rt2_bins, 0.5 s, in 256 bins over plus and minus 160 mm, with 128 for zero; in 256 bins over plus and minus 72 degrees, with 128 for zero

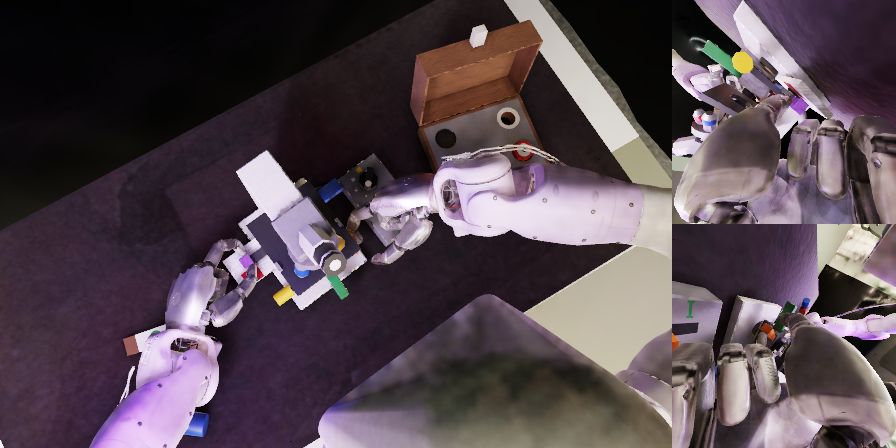R 333 -82 89, -32 63 -71, -93 -5 37, 36, tips -58 -72 198, -52 -114 197, -28 -76 100, -9 -79 93, 10 -87 83. L 431 100 53, 6 -83 -56, 100 7 0, 19, tips -47 82 195, -46 109 195, -23 75 103, -3 77 97, 16 85 87. Camera 247 38 952, 17 -11 -98, -54 -84 0

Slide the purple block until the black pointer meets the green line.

0 131 124 133 128 128 128 151 128 128 128 128 128 128 128 128 128 128 128 128 128 128 128 128 131 128 128 128 128 241 128 128 128 128 128 128 128 128 128 128 128 128 128 128 128
